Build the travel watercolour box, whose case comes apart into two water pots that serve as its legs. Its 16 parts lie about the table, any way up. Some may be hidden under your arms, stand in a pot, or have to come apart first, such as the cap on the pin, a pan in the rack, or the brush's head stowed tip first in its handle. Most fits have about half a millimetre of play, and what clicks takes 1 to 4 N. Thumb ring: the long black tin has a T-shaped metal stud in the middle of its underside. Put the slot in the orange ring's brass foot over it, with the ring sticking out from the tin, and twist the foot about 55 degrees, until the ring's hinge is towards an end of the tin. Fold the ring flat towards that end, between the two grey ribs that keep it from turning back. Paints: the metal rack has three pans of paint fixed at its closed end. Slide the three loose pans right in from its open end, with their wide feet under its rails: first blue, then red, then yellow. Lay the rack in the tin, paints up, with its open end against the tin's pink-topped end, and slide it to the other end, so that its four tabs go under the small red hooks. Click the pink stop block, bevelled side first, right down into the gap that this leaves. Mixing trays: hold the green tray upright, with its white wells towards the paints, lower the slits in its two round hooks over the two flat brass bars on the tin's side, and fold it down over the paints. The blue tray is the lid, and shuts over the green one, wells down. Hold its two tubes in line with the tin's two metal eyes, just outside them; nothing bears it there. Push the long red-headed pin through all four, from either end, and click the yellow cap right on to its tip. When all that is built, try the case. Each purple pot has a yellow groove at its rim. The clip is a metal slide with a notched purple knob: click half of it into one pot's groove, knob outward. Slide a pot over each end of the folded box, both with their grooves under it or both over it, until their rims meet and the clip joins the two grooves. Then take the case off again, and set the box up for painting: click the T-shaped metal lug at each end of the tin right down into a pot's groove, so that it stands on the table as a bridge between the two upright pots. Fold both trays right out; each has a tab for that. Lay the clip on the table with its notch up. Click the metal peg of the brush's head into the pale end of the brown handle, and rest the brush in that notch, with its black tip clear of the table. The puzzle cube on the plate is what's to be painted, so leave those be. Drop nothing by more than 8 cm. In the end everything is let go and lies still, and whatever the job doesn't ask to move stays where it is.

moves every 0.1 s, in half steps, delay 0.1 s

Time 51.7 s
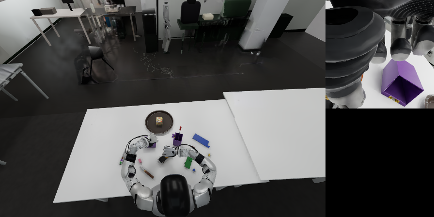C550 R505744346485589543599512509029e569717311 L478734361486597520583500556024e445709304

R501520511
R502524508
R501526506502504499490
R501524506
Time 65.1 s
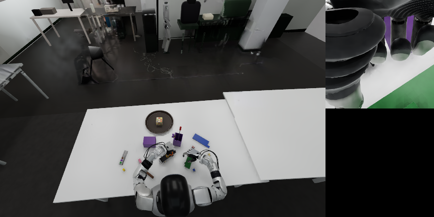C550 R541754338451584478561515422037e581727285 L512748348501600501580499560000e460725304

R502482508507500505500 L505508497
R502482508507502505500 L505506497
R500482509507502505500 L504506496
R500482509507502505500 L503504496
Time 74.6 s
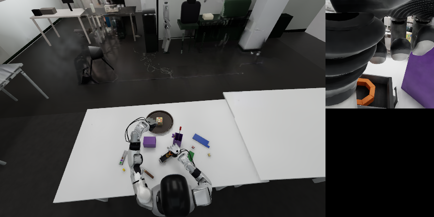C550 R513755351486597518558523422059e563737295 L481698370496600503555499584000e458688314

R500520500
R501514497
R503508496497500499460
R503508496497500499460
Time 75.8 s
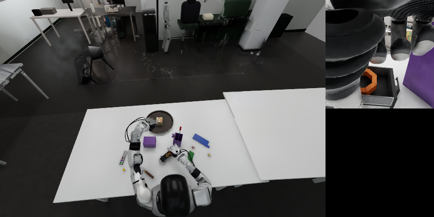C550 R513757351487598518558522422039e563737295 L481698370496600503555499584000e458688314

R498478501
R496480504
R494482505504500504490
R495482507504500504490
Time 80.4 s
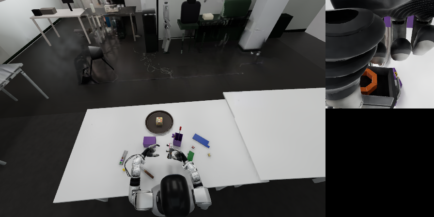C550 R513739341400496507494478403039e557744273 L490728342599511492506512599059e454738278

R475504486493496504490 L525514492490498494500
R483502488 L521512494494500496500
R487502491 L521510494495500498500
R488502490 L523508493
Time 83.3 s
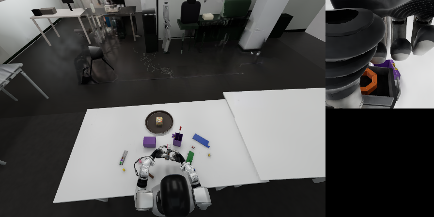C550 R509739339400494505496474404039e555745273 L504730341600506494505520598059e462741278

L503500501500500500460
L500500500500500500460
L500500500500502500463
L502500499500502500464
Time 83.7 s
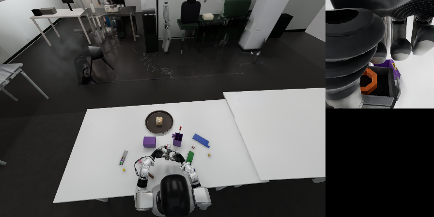C550 R509739339400494505496474404039e555745273 L505731341600506494505520598039e462741278

L502500499500500500464
L500500500
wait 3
R500500500500500500520
R500500500500500500520
R512502501500500500515
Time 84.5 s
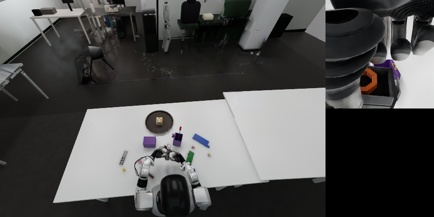C550 R509739339400494505496474404044e555745273 L505731341600506494505520598039e462741278

R522502500
R527502500
R521502501
R516500501
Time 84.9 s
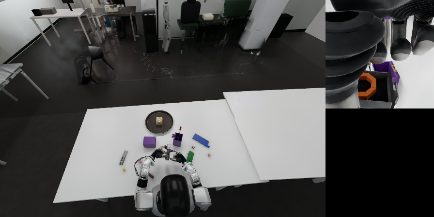C550 R512740339400494505497474403051e557744272 L505731341600506494505520598039e462741278

R518500500
R520502499
R521502501
R521500501
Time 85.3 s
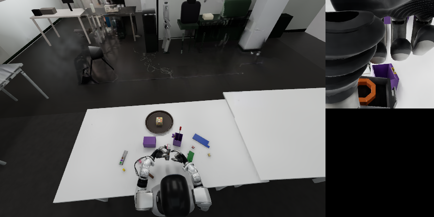C550 R514740338400494505497474403051e558744271 L505731341600506494505520598039e462741278

R514502502
R509502500
R504502500
R504502500
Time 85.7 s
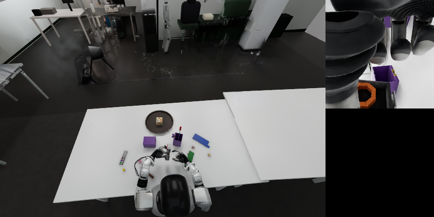C550 R516740338400494505497474403051e559744271 L505731341600506494505520598039e462741278

R504502500
R505502502
R503500501
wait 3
R515502499 L502498504502502508490
R530502498 L503496505503502514490
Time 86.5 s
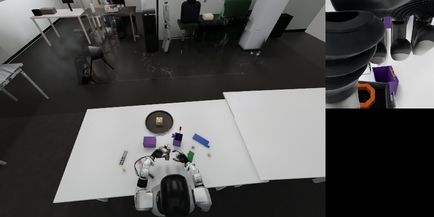C550 R517740338400494505497474404051e559743270 L505731341600506494505520598039e461740278

R549500491 L506496508506504526490
R562500485 L509498509508504534490
R571498476 L508500512509504536490
R573496473 L507504510508504534490
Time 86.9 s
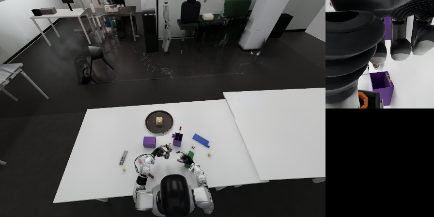C550 R525741336400494505497473404051e564742267 L506730342597522492504516599039e459738283

R565494474 L504506509505502529490
R566492472 L505506511507504532490
R569494464 L506506513509504536490
R552494474 L503506510507502528490
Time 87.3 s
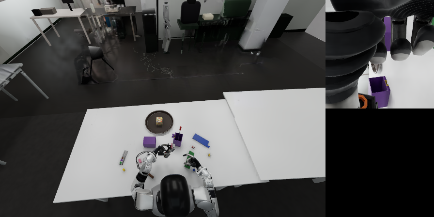C550 R537741330400494505497473404051e568738261 L507730344591540490505512599039e456734289

R542494481 L503510510505502529490
R538496481 L504510513508502534490
R530500485 L504512516510502542490
R517498494 L502518517508502543490
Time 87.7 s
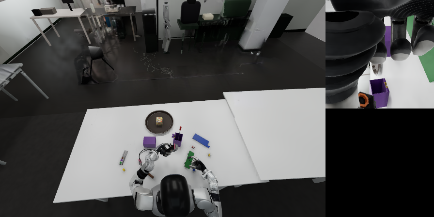C550 R544740326400493505497474404051e570736256 L509731345581557490507508599039e454730295

R507498501 L501520520509502545490
R504500500 L501522520511502544490
R504500500 L499524521511500544490
R504500500 L497526521511500544490
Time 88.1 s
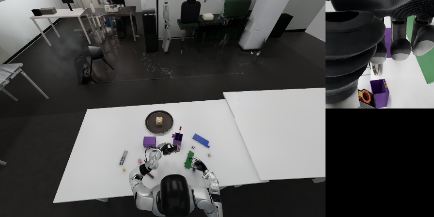C550 R545740326400493505497474403051e570736256 L511734346563577490511504599039e455723303

R504500500 L496526524512498543490
L499528525512500543490
L499532525512500543490
L497534526514500542490
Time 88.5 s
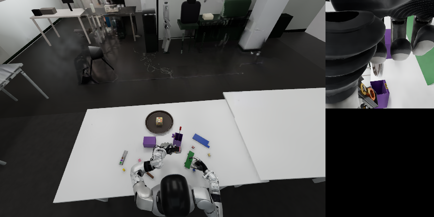C550 R545739326400493505496475403051e570735256 L513739348541591493514502599039e458717308

L495540527514498542490
L496542529514498542490
L495548529515498539490
L493546530517498534490
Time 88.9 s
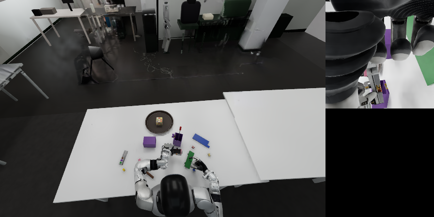C550 R546739326400493506496475403051e570735256 L515748349517598496518501598039e465714312

L489530528514498524490
L491520527512498516490
L494516523511496508490
L494516523510496506490
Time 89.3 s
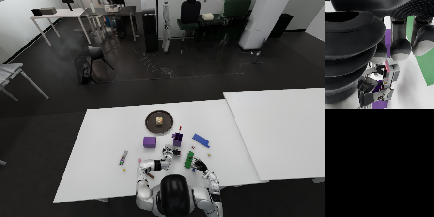C550 R546739326400493506496474403051e570735256 L514756351503600499519500598039e470716312

L494510519509496505490
L492504520509496505490
L494504519508496503490
L494504519507496501490
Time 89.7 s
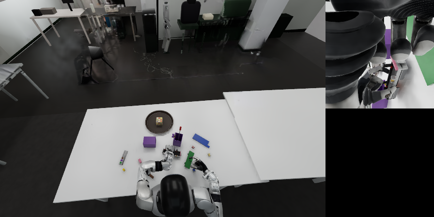C550 R546739326400493506496474403051e570735256 L514760351501600500519500598039e471718311

L495506518507498501490
L495504518509498500490
L494498519509496500490
L491498513504496500490
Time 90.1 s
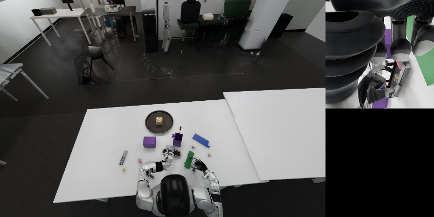C550 R546739326400493506496474403051e570735256 L515762352501600502519498598039e472719311

L492498511
L494498510503496501521
L492498511503496501521
L490498512503496501515
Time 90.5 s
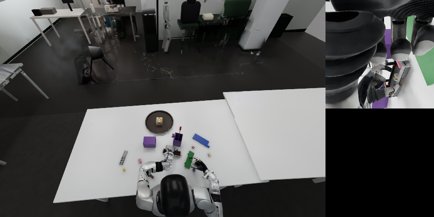C550 R546739326400493506496474403051e570735256 L515762352501600502519498598045e472719311

L495494509
L497494508
L496496506
L498496505
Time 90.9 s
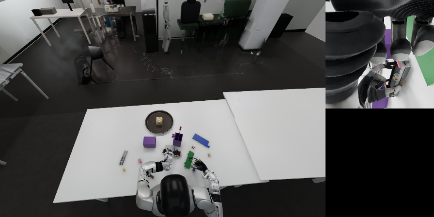C550 R546739326400493506496474403051e570735256 L514762353501600503519497598053e472719310

L499498503
hold
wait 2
R503502505505496491479 L500482500
R504504513508492485479 L499466498
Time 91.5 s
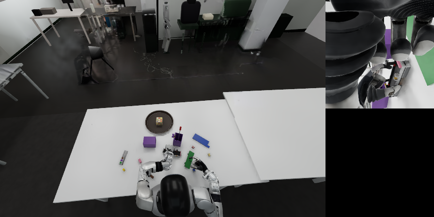C550 R546740326400493505497474403047e571735256 L514761354501600503518496598053e471719311

R507508523513488476491 L502450495
R508510530516486470500 L503444492
R509510531518484464500 L503442492
R509510531520482463500 L501444493
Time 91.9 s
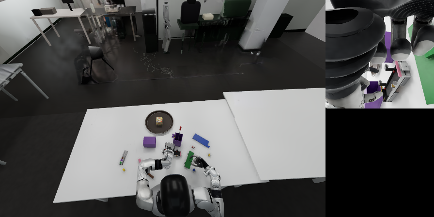C550 R547740330400507498501483402034e574735262 L514752354501600505518495598053e470713313

R511510530520480463500 L501468493
R512510532519480462500 L500492491
R512510532519482462500 L501504493
R509510531519482462500 L500502496
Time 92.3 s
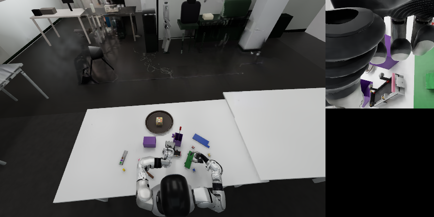C550 R549741336405529488510493401034e578733270 L514746354501600505519495598053e470709315

R509510531519480462500 L500502496
R512510532519480462500 L500502496
R512510532519480462500
R512510532519480462500 Le498510496
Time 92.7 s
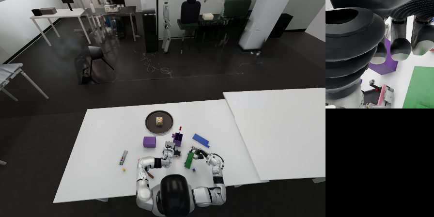C550 R551742341416551482521502402034e580731279 L514746353501600504519496598053e470709315

R512510532521480461500 Le498512496
R512510532521480461500 L501496506
R512512532521480461500 L502498504
R512512532519480462500
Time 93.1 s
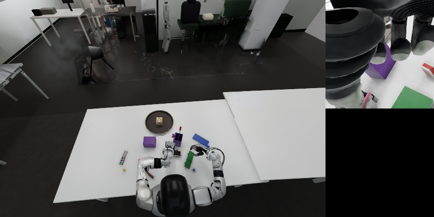C550 R552743347432570481534507406034e581727287 L514746353501600503518497598053e470710315

R513512531519480462500
R514512533522480463500
R512514534522480463500
R512516534521480461500
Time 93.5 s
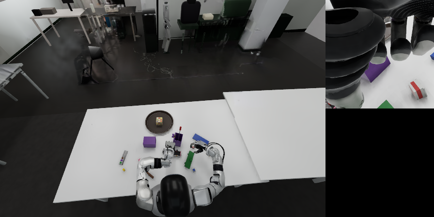C550 R554745353451586483547509412034e580724295 L514746353501600504519496598053e470710315

R513518531521480461500
R513518531521480461500
R514522533519480462500
R515524535519482462500
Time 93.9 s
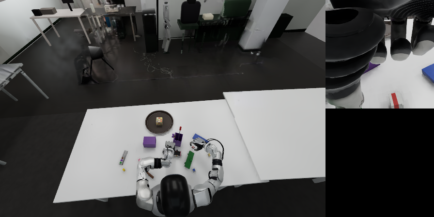C550 R556748358473596490559508420034e578719301 L514746353501600503518496598053e470710314

R511518522512488474500
R506518517509490478500
R504514521511490481500 Le497512495
R503512523511490481500 Le497512495
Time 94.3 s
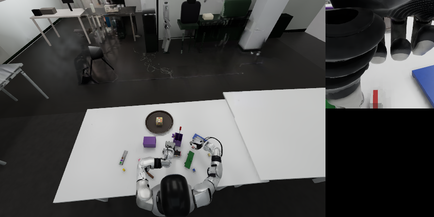C550 R558752362489599496566504425034e576716306 L514746353501600503518497598053e470711314

R504508516508492485500 L499496503
R502506513506494490500
R501506511506496495500
R499506512504496496500
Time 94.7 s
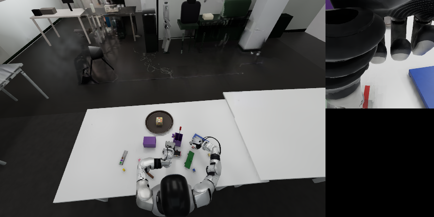C550 R559756364497600499569501428034e575715308 L514746353501600504518496598053e470712314

R499506512504496496500
R499504512504496496500
R500500509504498496500
R497494508
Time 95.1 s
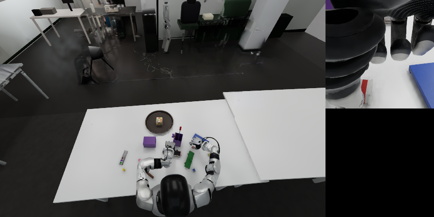C550 R559758364499600500570501429034e574714309 L514746353501600504519496598053e470712314

R495490509
R496488511
R496488511
R495488509
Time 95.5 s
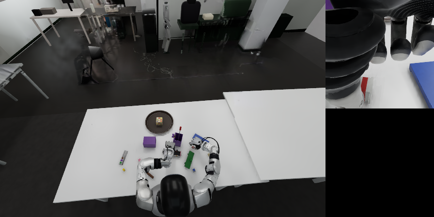C550 R559758364500600500570500429034e574715309 L514746353501600503518496598053e469712314

R496492506
R496494504
R499496503
hold
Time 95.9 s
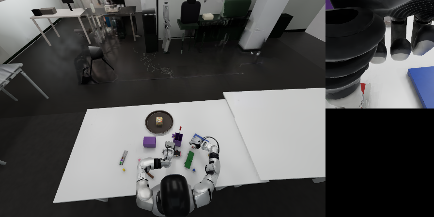C550 R559757365500600501571501429034e573714309 L514746353501600503518497598053e469712314

hold
R501512502
R499524503
R502524499
R505526497
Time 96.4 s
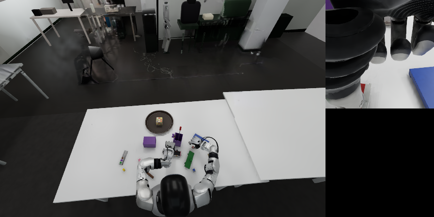C550 R558759366499600502571502429034e572714310 L514746353501600503518497598053e469712314

R504524498
R505526497
R504516496
R505508497
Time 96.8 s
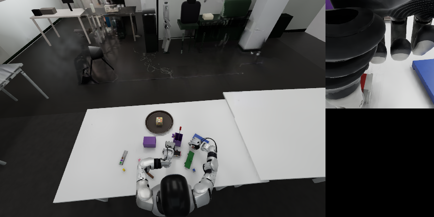C550 R558763366499600502571502429034e570714312 L514746353501600503518497598053e469712314

R504502498499500498468
R503504496497500499468
R501504497497500499485
R503504496499500498485
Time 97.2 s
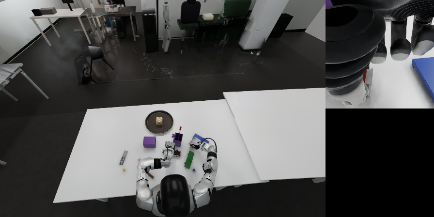C550 R558763366499600502570502429018e570714312 L514746353501600503518497598053e469712314

R501504497499500498485
R501494497
R502488499
R499480498
